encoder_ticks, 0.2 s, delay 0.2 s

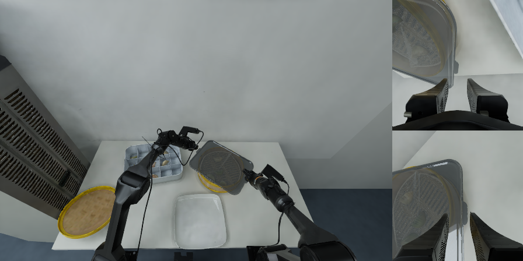R joints 6 74 -37 -19 24 64, 314 -291 131, 59 -6 -81, -56 -75 -35, 27. L joints -21 133 -119 -31 50 18, 511 -10 128, 33 -55 -77, 53 78 -33, 28. Camera -82 17 897, 68 -4 -73, -3 -100 3
2120,2893,1630,1832,2319,2779,27,1809,3560,691,1692,2622,2258,28

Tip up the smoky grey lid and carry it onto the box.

2124,2924,1614,1821,2326,2793,27,1803,3606,626,1676,2640,2267,28
